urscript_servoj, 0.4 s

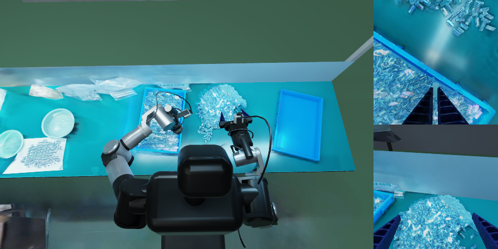R joints 10 -20 4 -136 -9 41 -81, 442 -228 243, 96 13 -26, 15 -99 4, 103. L joints -50 37 -42 -95 55 80 98, 408 57 105, 16 -31 -94, -88 -47 0, 8. Camera -19 28 1345, 34 -1 -94, -2 -100 0
servoj([0.1693, -0.3539, 0.0778, -2.3682, -0.1592, 0.7163, -1.4210]) # right
rq_move(0) # right
servoj([-0.8759, 0.6375, -0.7369, -1.6612, 0.9657, 1.4036, 1.7047]) # left
rq_move(234) # left

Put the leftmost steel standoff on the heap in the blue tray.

servoj([-0.8442, 0.7481, -0.6611, -1.5130, 1.0748, 1.3284, 1.9270]) # left
rq_move(255) # left
